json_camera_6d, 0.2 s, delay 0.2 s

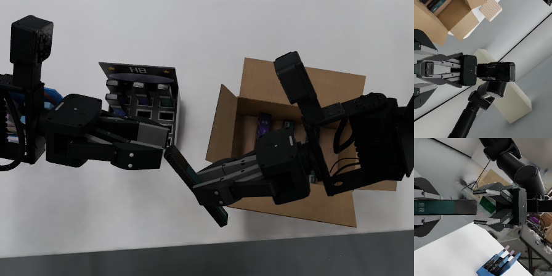R 1 61 515, -92 30 26, 9 -47 88, 22. L -64 9 493, 98 21 3, -8 47 -88, 41. Camera 803, 0 -24 -97
{"right": {"position": [0.001, 0.061, 0.515], "rotation": [-0.383, -0.829, -0.407, 0.091, -0.472, 0.877], "gripper": 0.022}, "left": {"position": [-0.064, 0.009, 0.493], "rotation": [0.196, -0.855, -0.480, -0.077, 0.475, -0.877], "gripper": 0.041}}

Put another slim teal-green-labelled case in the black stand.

{"right": {"position": [0.001, 0.061, 0.515], "rotation": [-0.384, -0.829, -0.407, 0.090, -0.473, 0.877], "gripper": 0.009}, "left": {"position": [-0.052, 0.013, 0.494], "rotation": [0.194, -0.855, -0.481, -0.082, 0.475, -0.876], "gripper": 0.009}}
